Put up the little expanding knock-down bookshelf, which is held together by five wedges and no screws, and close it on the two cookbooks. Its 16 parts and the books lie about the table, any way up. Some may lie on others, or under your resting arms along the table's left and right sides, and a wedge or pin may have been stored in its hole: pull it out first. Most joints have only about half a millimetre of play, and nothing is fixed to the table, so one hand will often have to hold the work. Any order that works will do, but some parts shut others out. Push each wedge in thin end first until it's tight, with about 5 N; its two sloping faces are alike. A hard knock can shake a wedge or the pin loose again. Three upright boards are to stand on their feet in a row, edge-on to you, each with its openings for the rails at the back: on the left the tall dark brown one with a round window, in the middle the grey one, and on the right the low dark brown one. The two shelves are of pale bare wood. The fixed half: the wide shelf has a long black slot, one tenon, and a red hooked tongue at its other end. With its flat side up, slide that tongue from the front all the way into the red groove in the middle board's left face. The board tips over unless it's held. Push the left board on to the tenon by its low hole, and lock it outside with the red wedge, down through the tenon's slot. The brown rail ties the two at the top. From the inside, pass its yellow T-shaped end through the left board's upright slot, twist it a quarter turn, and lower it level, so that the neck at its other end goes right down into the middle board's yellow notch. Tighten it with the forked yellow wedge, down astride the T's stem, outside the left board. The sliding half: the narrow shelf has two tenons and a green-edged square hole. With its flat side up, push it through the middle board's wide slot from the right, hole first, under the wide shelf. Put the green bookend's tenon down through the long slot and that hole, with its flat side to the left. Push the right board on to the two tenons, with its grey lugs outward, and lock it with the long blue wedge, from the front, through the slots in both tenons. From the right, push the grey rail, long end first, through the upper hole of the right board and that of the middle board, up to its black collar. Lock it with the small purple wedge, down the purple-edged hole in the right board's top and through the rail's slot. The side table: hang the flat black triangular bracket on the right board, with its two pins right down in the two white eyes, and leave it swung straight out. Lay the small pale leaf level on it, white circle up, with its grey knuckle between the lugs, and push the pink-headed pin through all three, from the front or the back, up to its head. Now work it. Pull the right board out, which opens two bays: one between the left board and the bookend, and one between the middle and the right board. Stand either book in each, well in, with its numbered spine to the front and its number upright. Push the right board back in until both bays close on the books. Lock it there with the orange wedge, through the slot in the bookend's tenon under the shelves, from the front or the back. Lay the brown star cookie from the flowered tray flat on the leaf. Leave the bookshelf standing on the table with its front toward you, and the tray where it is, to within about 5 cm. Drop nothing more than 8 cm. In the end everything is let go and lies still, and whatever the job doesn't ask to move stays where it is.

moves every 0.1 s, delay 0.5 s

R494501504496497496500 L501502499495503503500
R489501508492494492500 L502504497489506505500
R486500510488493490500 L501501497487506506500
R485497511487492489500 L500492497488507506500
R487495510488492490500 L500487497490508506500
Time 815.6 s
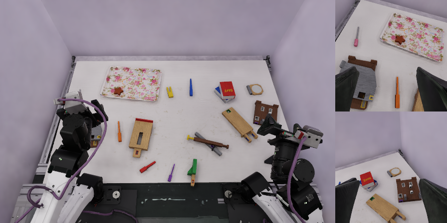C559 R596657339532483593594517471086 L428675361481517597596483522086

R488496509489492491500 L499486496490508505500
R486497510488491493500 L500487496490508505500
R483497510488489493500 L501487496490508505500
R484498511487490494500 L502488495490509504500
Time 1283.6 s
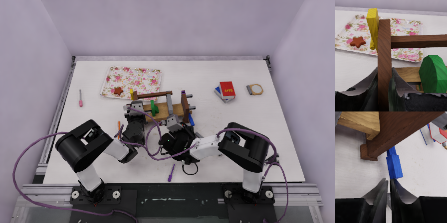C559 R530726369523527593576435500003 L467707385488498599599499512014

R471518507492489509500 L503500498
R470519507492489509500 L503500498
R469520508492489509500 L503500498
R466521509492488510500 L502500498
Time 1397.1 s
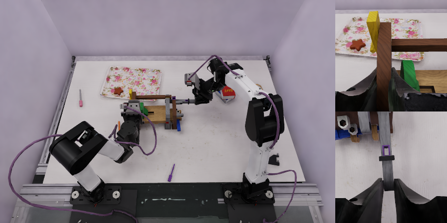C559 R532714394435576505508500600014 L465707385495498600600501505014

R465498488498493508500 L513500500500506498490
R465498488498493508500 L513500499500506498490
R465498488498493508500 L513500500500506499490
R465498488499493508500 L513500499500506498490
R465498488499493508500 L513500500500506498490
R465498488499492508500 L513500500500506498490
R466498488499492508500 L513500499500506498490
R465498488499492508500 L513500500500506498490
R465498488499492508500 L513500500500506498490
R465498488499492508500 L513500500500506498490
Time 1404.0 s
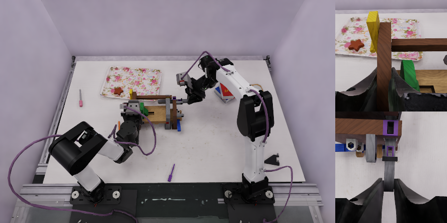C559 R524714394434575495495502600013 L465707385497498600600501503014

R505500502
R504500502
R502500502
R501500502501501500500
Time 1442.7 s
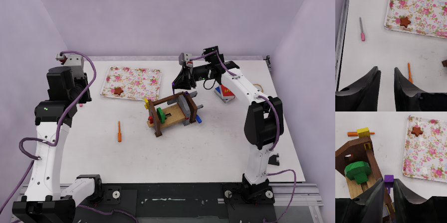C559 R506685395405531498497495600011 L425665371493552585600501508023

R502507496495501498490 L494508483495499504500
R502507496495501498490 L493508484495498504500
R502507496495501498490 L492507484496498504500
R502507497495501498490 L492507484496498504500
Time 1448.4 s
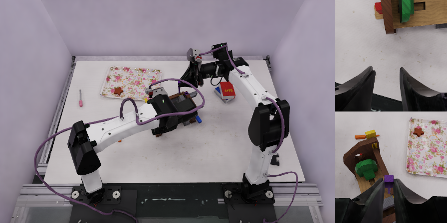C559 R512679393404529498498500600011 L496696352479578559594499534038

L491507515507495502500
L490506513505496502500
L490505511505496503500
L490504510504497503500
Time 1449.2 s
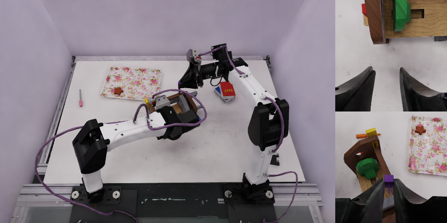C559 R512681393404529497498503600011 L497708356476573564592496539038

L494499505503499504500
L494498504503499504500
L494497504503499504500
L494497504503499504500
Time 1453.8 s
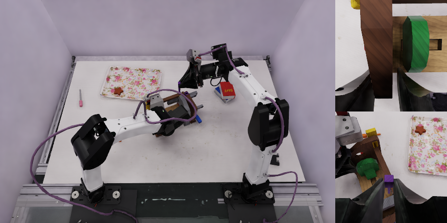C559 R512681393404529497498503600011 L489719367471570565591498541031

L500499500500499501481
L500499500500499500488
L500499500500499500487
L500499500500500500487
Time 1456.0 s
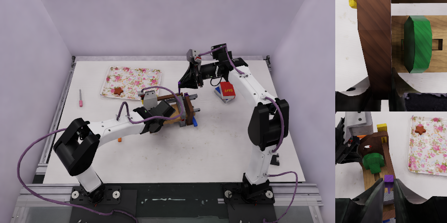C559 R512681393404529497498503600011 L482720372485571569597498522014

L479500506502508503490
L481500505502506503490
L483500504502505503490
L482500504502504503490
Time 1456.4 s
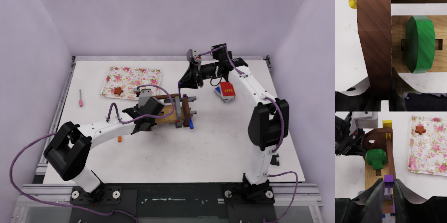C559 R512681393404529497498503600011 L476720375494571570599498510014

L481501503502504503490
L482500503502503503490
L487501501502503502490
L492501500502502501490
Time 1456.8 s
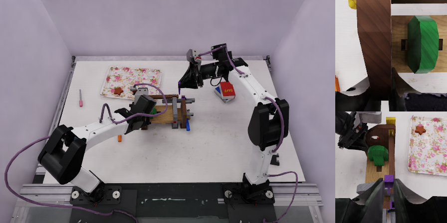C559 R512681393404529497498503600011 L473720376499571570600498504014

L493501499
L493500499
L493501499
L493500499
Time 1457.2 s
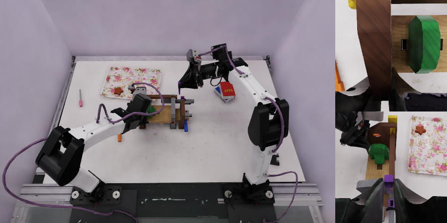C559 R512681393404529497498503600011 L471720377501571570600498500014

L493500499
L493501499
L493501499
L493501499
L494501500
L495501500
L496501500
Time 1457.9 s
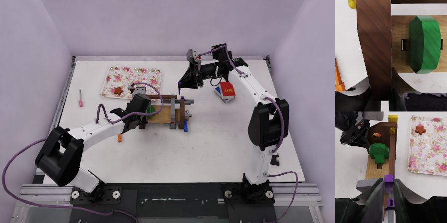C559 R512681393404529497498503600011 L471720377502571570600498499014

L496501500
L497501500
L497501500
L497501500
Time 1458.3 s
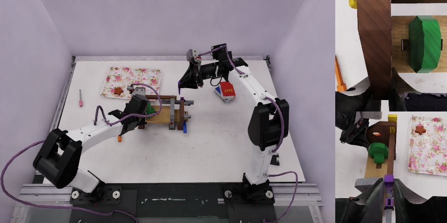C559 R512681393404529497498503600011 L470720377503570571600498497014

L497501500
L497501500
L497501499
L497501499
L497501499
L498501499
L498500499
L498500499
L498501499
R503504502503502501490
R507509505505503501490 L499500500
R507508504504503501490
R508504504504504501490 L500501500500500502490
R509500504504504501490
R509502501503504500490
R509502502502504500490 L501500500
R507500503502503500490
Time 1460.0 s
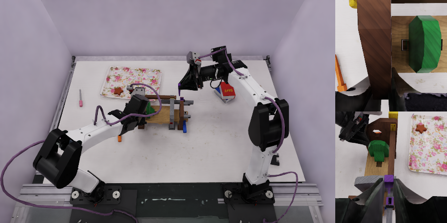C559 R513685392404529498498503600011 L470720377503570571600498498014

R507502503501503500490
R506503503
R505505502 L502500500
R505504502 L503500500
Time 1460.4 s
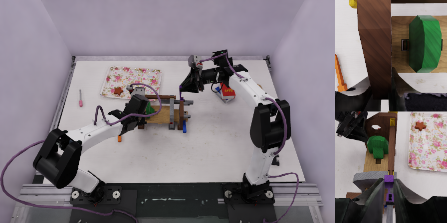C559 R514686392404528499500501600011 L469720377503570571600498498014

R505500503 L503500500
R505497503 L503500500
R505497503 L502500500
R505497502 L502500500
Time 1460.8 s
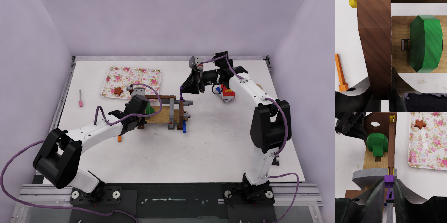C559 R514689392404528500500501600011 L469720377501570572600499499014

R505497502 L502500500
R504497502 L502500500
R502497502 L502500500
R501499502 L502500500
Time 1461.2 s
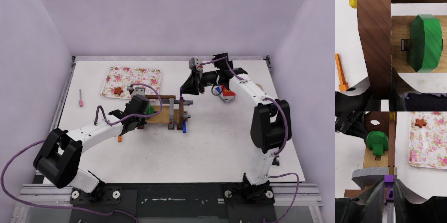C559 R514689392404528500500501600011 L469720377501570572600500499014

hold
R500503501
R500503501
R500502501
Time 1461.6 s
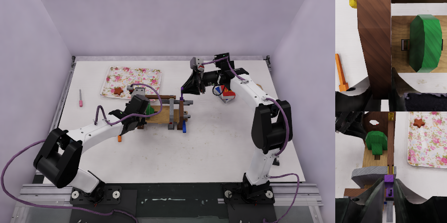C559 R515688392404528502502500600011 L469720377501570571600500499014

R500502501
hold
hold
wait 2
R499502500
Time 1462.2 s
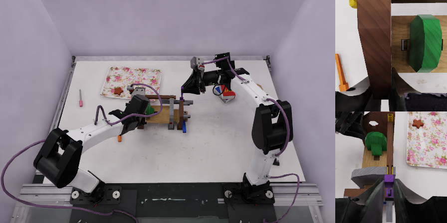C559 R516688393404528502502500600011 L469720377501570571600500499014

R498503501
R498505501
R499507501
R499510501
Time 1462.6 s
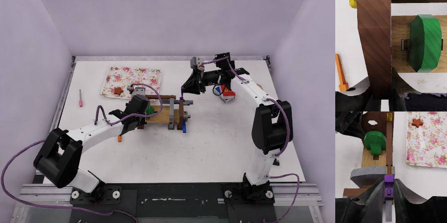C559 R516688393404528502503500600011 L469720377501570571600500499014

R499511501
R499512501
R498514501
R499513501
R499513501
R498514501
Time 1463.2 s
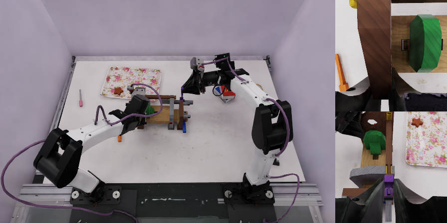C559 R516689393404528503503500600011 L469720377501570571600500499014

R499514501498499500490
R498512501
R498509501
R498509501
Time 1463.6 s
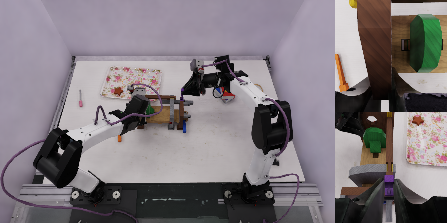C559 R516691393404528503503499600011 L469720377501570571600500499014

R498509501
R498509501
R498508501
R499506501
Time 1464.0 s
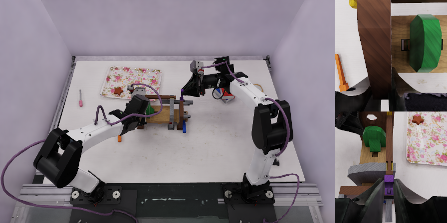C559 R516693393404528503503499600011 L469720377501570571600500499014

hold
R499498499
R499496499
R499496499
R499497499
R499497499
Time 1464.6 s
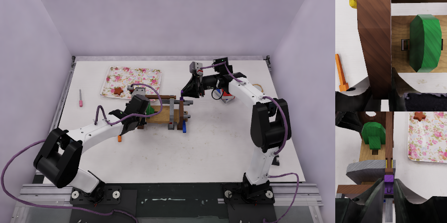C559 R516696393404529502503502600011 L469720377501570571600500499014

R499497499
R499497499
R499497499
R499497499
R500505499
R500513499
R501517500
R501522499
R503527499497501498490
R504532498494503496490
R506535497492504494490
R507537496490504493490
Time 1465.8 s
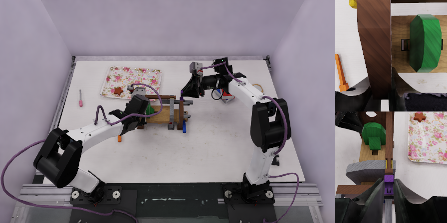C559 R515696393404528502502501600011 L469720377501570571600500498014

R507534496490504493490
R507533496490504493490
R505526497493503495490
R504518498495502497490
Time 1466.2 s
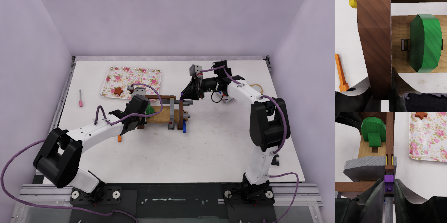C559 R516699393404528502502501600011 L469720377501570571600500498014

R502511499498501498490
R501504500500500500490
R501505500
R501505500
R501505500
R501505500
R501505500
R501505500
R501505500
R501505500
R501505500
R501504500
R501504500
R501504500
R501504500
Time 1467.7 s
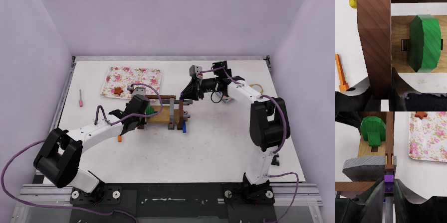C559 R515700393404527502502500600011 L469720377501570571600500498014

R500505500
R499505501498500498490
R501513500496501496490
R503521499493503494490
R504527498491504492490
R505533497489505490490
R505533497489505490490
R505532498489505491490
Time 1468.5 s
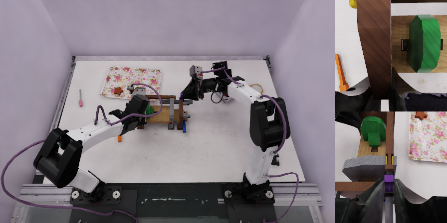C559 R515700393404527501501500600011 L469720377501570571600500498014

R504524500492504493490
R502517501494503494490
R500510501497502496490
R499503502499502497490
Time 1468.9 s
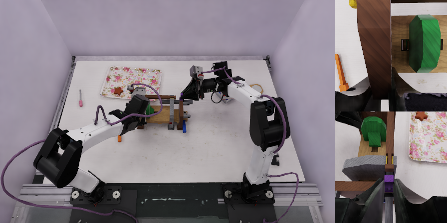C559 R516700393404526501501500600011 L469720377501570571600500498014

R500504502498502497490
R500504502498502497490
R500504502498502497490
R500504502498502497490
R500504502498502497490
R500504502498502497490
R500504502498502497490
R500504502498502497490
R501504502498502497490
R501503502499502498490
R501502501
hold
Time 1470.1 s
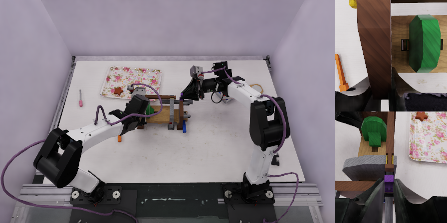C559 R516700393403526500500500600011 L469720377501570571600500498014

hold
R501501500500501499526
R501502499499500499526
R505499497499500499523
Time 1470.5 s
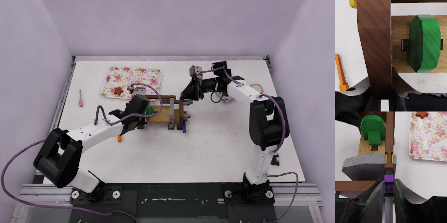C559 R516701393404527501501501600011 L469720377501570571600500498014

R507491494500497502500
R510481494502496504500
R513477494502496504500
R521470497503497505500
R526463499504497506500
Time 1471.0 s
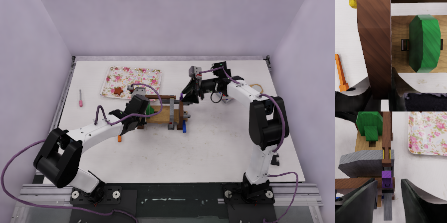C559 R517704394405532503504503600035 L469720377501570571600500498014

R521460504502499507500
R513459507499500509500
R504462506495501511500
R500466506491502511500
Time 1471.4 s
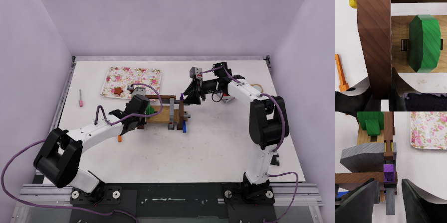C559 R519704393406534502504506600036 L469720377501570571600500498014

R501468509489504513500
R503467513489505514500
R504467514489505516500
R503466515490505517500
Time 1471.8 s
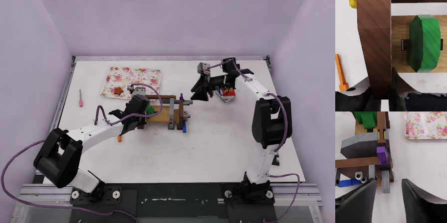C559 R527700396407536505509508599036 L469720377501570571600500498014

R502466514491505517500
R502467512491504517500
R503471509490503517500
R505477505489502517500
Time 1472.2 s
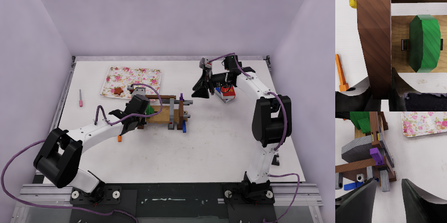C559 R529699398407535509518523595036 L469720377501570571600500498014

R506482502488501517500
R506483500488501517500
R506483499488500517500
R507482498489500517500
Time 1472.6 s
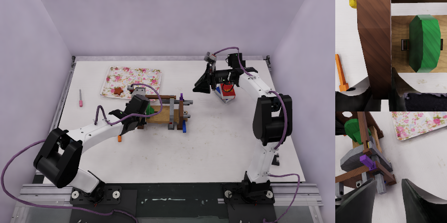C559 R530697403406530515526535590036 L469720377501570571600500498014

R508482497490499516500
R509484495490499516500
R509484493490498515500
R509486490490497515500
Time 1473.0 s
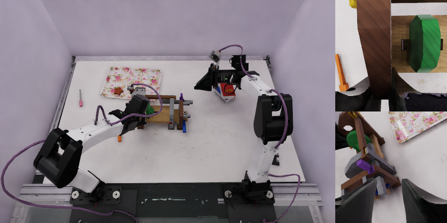C559 R532698406405525520530552580036 L469720377501570571600500498014

R510486488491497515500
R510487487491496514500
R511489485491496514500
R511488484491495513500
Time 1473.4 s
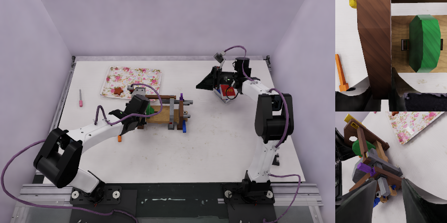C559 R535699407405519524531567568036 L469720377501570571600500498014

R511490480491495512500
R512491478491495512500
R511492476492495511500
R511495475492495511500
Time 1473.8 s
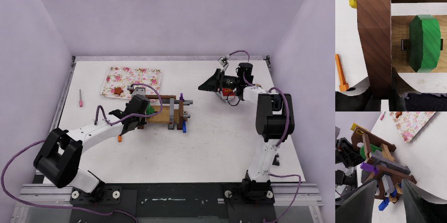C559 R537702406405514527526580553036 L469720377501570571600500498014

R510496475492495510500
R509496474492494510500
R508497474491494509500
R507498473491495509500
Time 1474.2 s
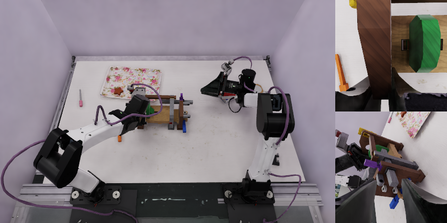C559 R540704403405509529519591538036 L469720377501570571600500498014

R504500475492495507500
R502501478494495506500
R501500482496495504500
R501496486500495503500
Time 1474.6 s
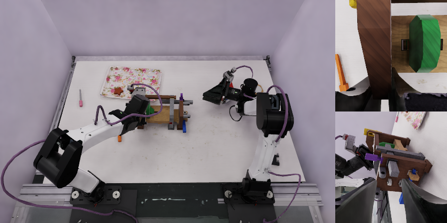C559 R542709399405504530511597521036 L469720377501570571600500498014

R499494489502495502500
R497494491503495501500
R495495492503495501500
R493496492502494501500
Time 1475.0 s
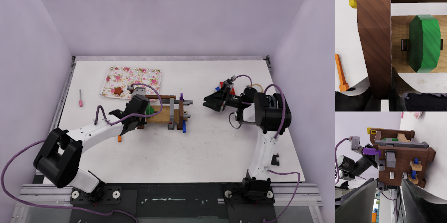C559 R543713394405502531503600504036 L469720377501570571600500498014

R493497494502495501500
R493496494502495500500
R493496494501495500500
R495495493501494500500
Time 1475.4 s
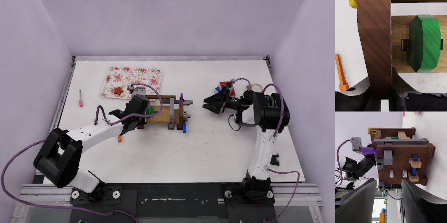C559 R543715394405501531501600498036 L469720377501570571600500498014

R495495493501494500500
R496495492501494500500
R496495492501494500500
R496495493501494500500
